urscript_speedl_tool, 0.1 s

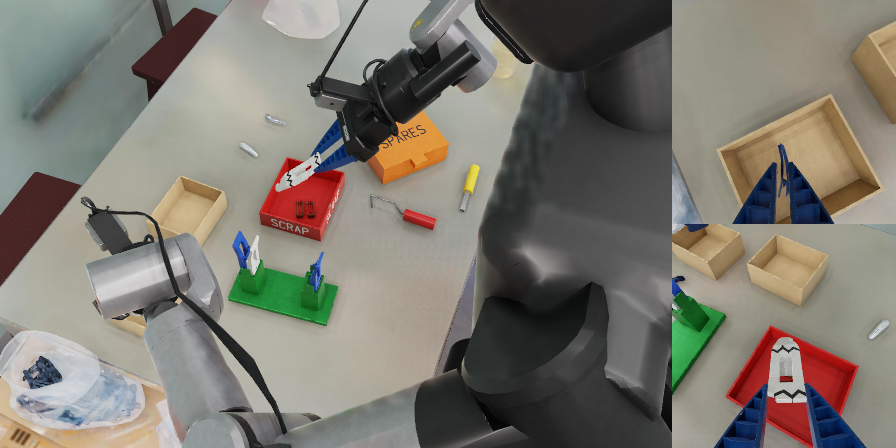R -25 814 690, -68 72 -13, -18 1 98, 27. L -297 871 480, -36 84 41, 76 1 65, 8. Camera 937, 0 82 57, 100 0 0

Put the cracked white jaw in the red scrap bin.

speedl(in_tool([-0.043, 0.010, 0.034, 0.05, 0.17, -0.06]), a=5) # right
rq_move(255) # right
speedl(in_tool([-0.018, -0.003, 0.047, 0.00, 0.00, 0.00]), a=5) # left
rq_move(255) # left
